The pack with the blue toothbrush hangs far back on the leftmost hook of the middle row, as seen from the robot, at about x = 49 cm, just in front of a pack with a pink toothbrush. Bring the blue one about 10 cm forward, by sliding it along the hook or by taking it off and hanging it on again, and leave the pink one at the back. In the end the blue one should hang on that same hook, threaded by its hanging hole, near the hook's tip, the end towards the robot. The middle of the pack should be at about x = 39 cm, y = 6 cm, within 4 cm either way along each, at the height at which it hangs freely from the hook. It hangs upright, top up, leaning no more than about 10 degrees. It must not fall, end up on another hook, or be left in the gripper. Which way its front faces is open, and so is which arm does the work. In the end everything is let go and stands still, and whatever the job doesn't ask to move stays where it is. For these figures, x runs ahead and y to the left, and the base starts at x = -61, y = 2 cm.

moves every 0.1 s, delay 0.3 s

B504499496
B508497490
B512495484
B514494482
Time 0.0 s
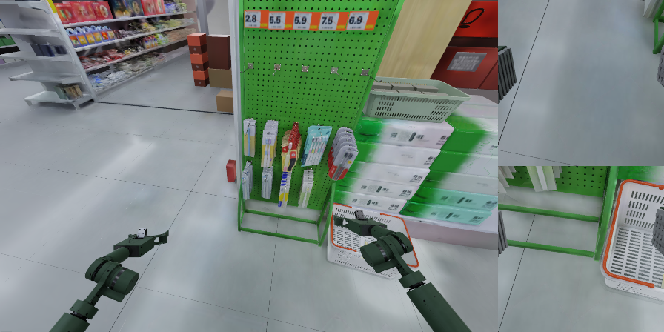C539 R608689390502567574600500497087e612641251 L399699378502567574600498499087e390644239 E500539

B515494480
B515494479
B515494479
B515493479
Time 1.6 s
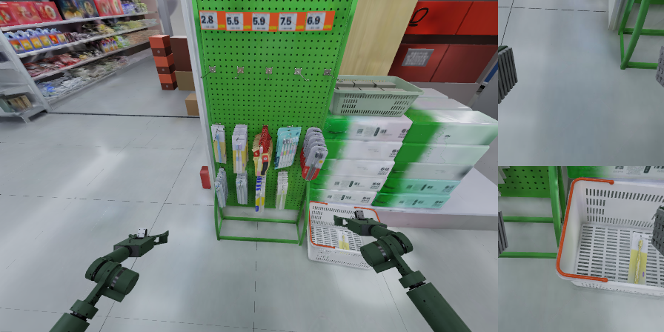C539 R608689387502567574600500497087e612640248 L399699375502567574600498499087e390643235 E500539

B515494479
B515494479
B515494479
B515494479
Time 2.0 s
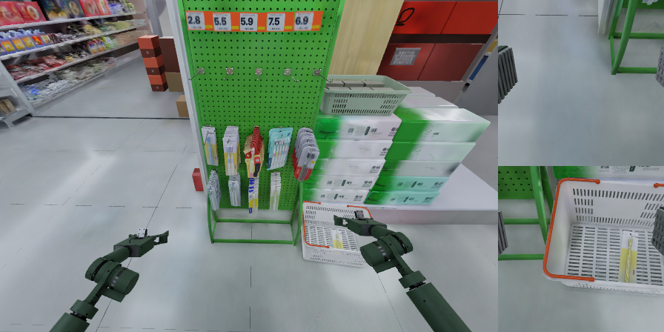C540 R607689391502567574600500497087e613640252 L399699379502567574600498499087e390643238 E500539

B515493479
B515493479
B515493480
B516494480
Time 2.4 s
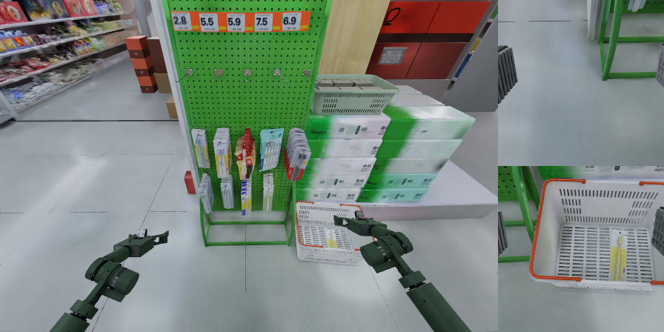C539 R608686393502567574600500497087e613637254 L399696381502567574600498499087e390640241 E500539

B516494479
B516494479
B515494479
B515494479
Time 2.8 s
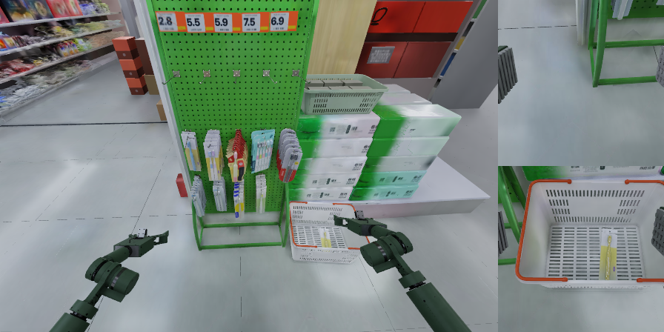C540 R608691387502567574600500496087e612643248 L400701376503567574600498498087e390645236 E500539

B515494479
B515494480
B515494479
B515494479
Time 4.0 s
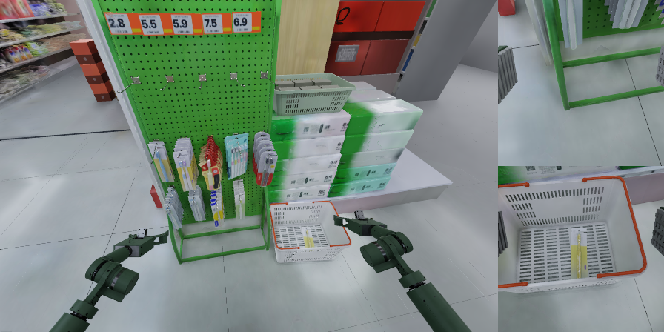C539 R609691392502567574600500497087e613642253 L400701380502567574600498499087e391645239 E500539

hold
hold
hold
L499496504502500500500
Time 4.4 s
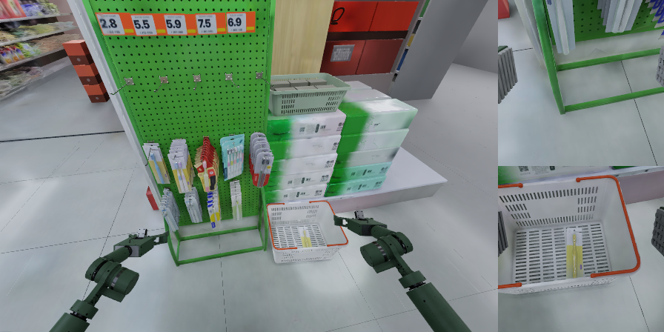C539 R606691390502567574600500497087e612642251 L398701377502567574600498500087e390645236 E500539

L499491508504500500500
L498490509504500500500
L498490508504500500500
L498489509504500500500
L498490509504499500500
L498490509504499500500
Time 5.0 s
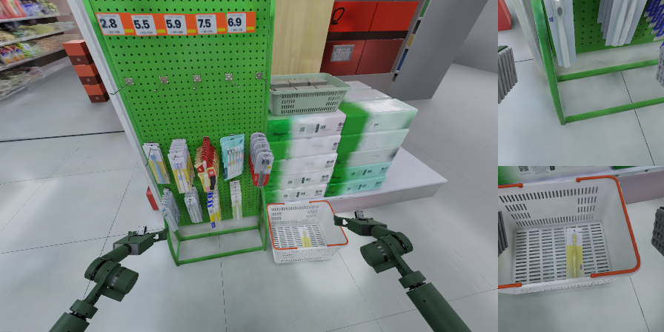C539 R606691390502567574600500497087e612642251 L397697380502563578600498499087e390645237 E500539

L499493506503500500500
L499492506503500500500
L498490508504500500500
L498490509504500500500
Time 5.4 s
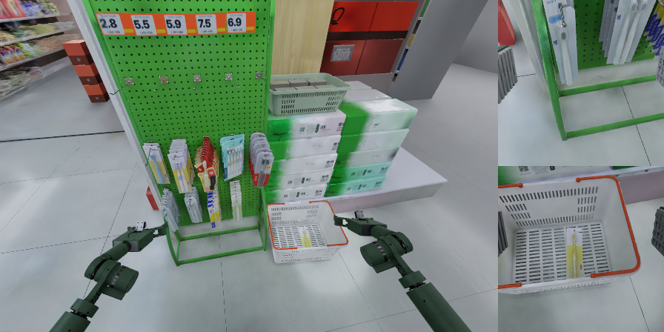C539 R606691390502567574600500497087e612642251 L396693383501559581600498500087e391645237 E500539

L498490509504500500500
L499490509505500500500
L499490509504499500500
L498490508504499500500
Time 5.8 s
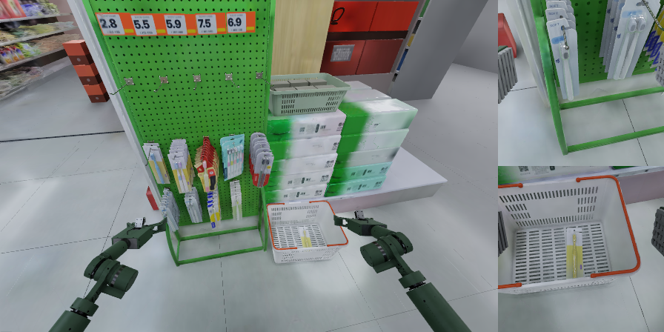C539 R606691390502567574600500497087e612642251 L396688387501553585600498499087e391645237 E500539

L499492507503500500500
L499493506503500500500
L498490509504500501500
L498490509504500500500
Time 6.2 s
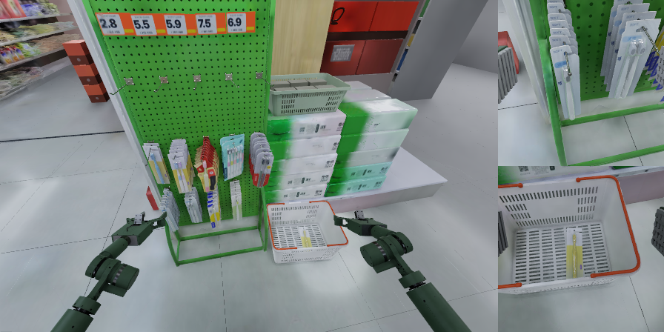C539 R606691390502567574600500497087e612642251 L395684391501548588600499500087e393645238 E500539

L498489509504500500500
L498490508504500500500
L499490509505500500500
L498491509504499500500
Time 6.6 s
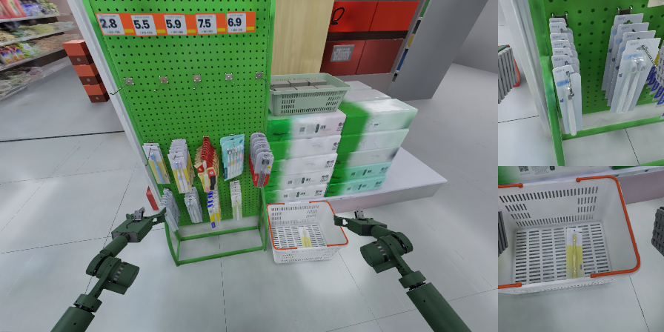C539 R606691390502567574600500497087e612642251 L395679394501543590600499500087e394645239 E500539

L498493507503499500500
L499492507503500500500
L499490508504500500500
L498489509504500500500
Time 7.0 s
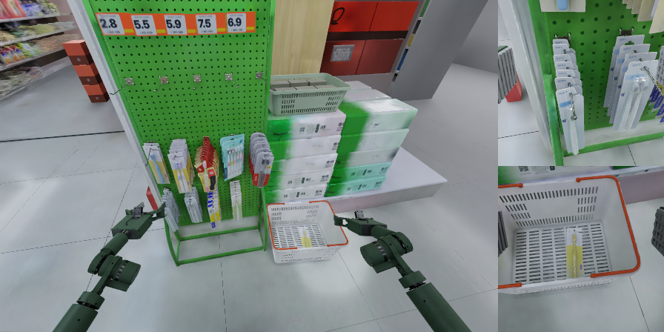C539 R606691390502567574600500497087e612642251 L394675398500537593600499500087e396645241 E500539

L498490509504500500500
L498489509504500500500
L498490509504500500500
L498490509504500500500
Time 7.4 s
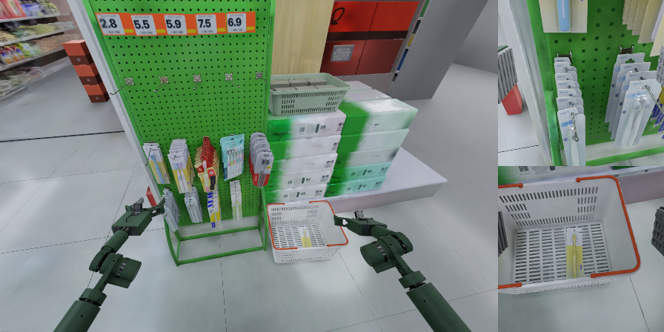C539 R606691390502567574600500497087e612642251 L393671402500531595600499500087e397645243 E500539

L499492506503499500500
L499492506504499501500
L499490509504500501500
L498490509504500500500
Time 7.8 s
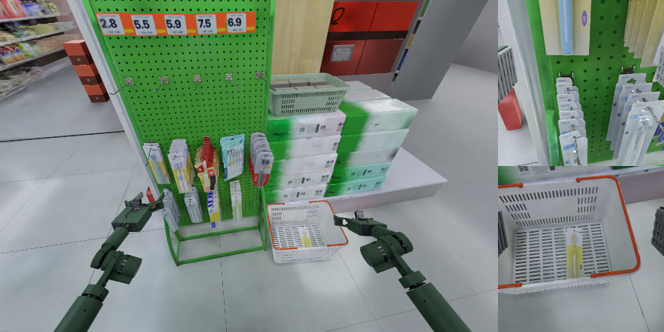C539 R606691390502567574600500497087e612642251 L393667405500526597600499500087e399645245 E500539

L498489509504500500500
L499490509504500500500
L498489509505500500500
L498490509504500500500
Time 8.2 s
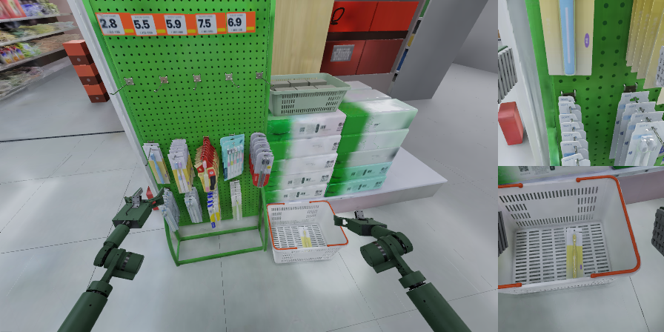C539 R606691390502567574600500497087e612642251 L392662409499519598600500501087e402644248 E500539

L499492507
L499492507503500500500
L498490508505500500500
L498490509504499500500
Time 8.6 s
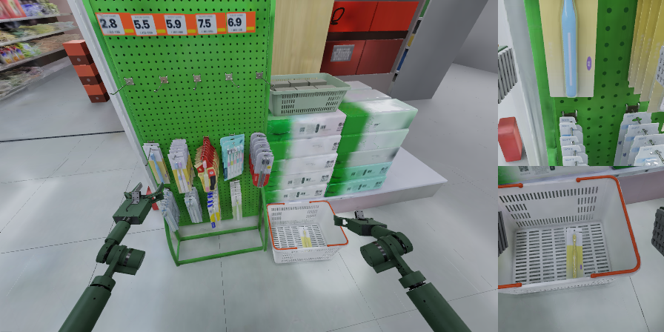C539 R606691390502567574600500497087e612642251 L391658413499513599600500501087e404643251 E500539

L499490509504499501500
L499489509505500501500
L498489509504500500500
L498489509504500500500
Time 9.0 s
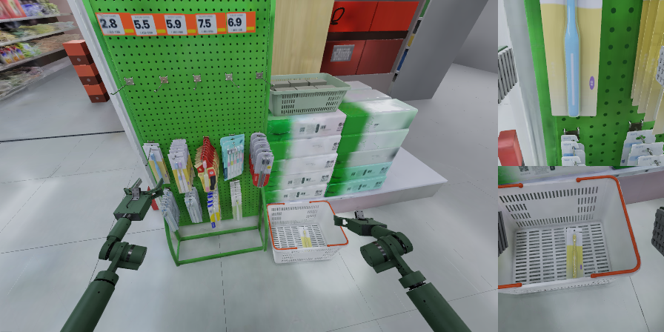C539 R606691390502567574600500497087e612642251 L391653416499507600600500501087e407642255 E500539

L499492507503500500500
L499497503
hold
hold
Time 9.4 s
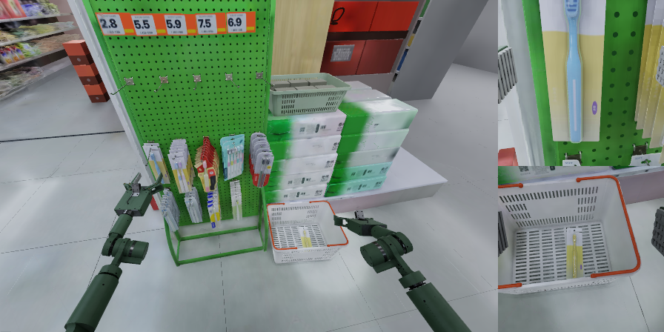C539 R606691390502567574600500497087e612642251 L390649420499501600600500501087e408641259 E500539

hold
L499501506
L497503511
L497502513
L497502514
L496501514
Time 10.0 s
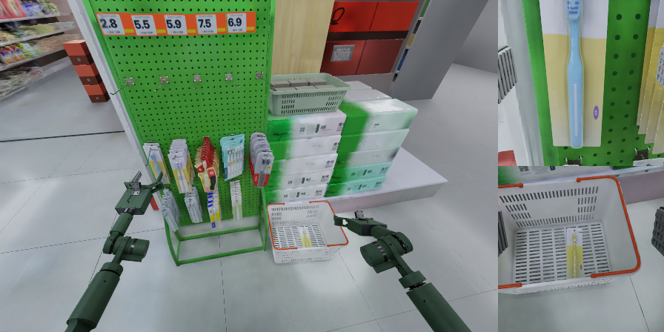C539 R606691390502567574600500497087e612642251 L390649422499500600600500501087e408640261 E500539

L497501509
L499500509
L499501512
L498500513500501500500
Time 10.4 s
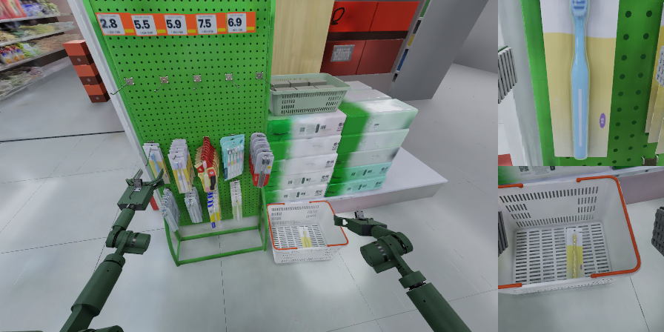C539 R606691390502567574600500497087e612642251 L388650427499500600600500501087e407638268 E500539

L498500512
L499500510
L499500509
L499500508
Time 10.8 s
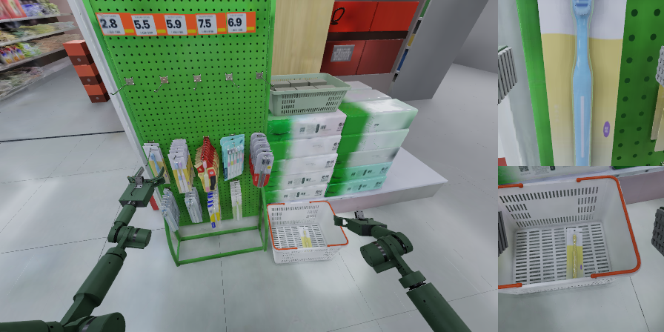C539 R606691390502567574600500497087e612642251 L388650432499500600600500501087e406635272 E500539

L500500507
L500500507
L499499506
L499499506
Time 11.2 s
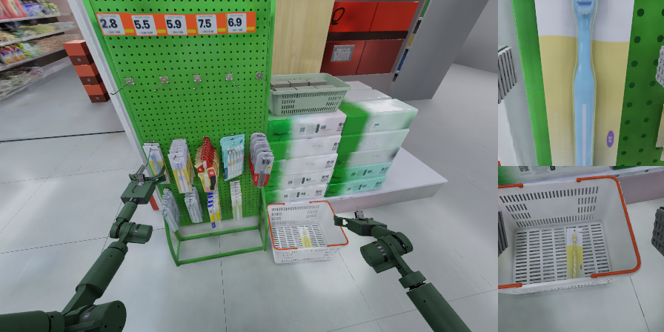C539 R606691390502567574600500497087e612642251 L387651436500500600600500500087e406633277 E500539

L500500506
L500500505
L500500504
L500499504
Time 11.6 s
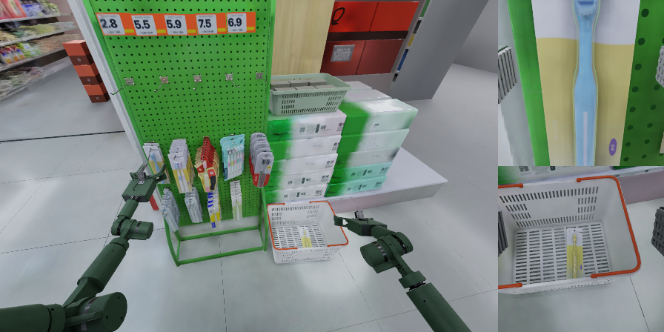C539 R606691390502567574600500497087e612642251 L387651438500500600600500500087e405631280 E500539

L500499503
L500500503
L500500503
L500500503
